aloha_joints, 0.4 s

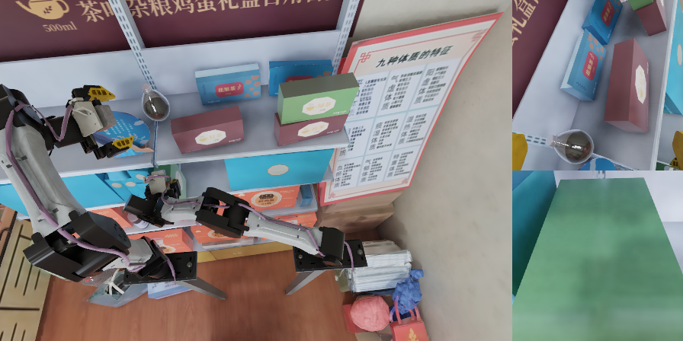R joints 72 172 135 -17 57 48, 319 289 180, 90 5 -43, 6 -100 1, 55. L joints 33 79 94 -90 63 111, 274 256 611, 59 -68 -43, -77 -32 -55, 94. Camera -141 -37 1093, 47 -2 -88, -7 -100 -2
[0.584, 1.379, 1.638, -1.569, 1.105, 1.945, 1.00, 1.258, 3.000, 2.358, -0.290, 1.001, 0.840, 0.59]

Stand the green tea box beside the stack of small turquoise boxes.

[0.584, 1.379, 1.638, -1.569, 1.105, 1.945, 1.00, 1.258, 3.000, 2.360, -0.290, 0.998, 0.842, 1.00]
